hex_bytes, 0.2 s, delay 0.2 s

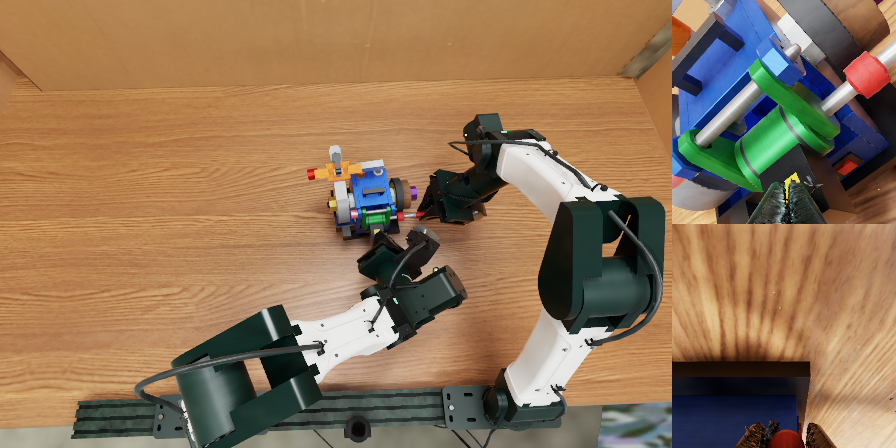R 186 718 305, -49 87 -6, 13 0 -99, 11. L 89 683 241, -12 44 89, 74 64 -22, 0. Camera 785, 1 93 37, 100 -1 0

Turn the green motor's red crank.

7D183E7B7800800800EFC800800800800800800FFF
